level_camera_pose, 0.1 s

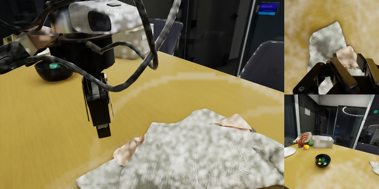R -80 213 292, 3 100 0, -26 0 96, 47. Camera 338, -1 47 89, 100 3 0
R480553323503600500474500596047

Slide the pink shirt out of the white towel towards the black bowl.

R485551328500600500496500600047
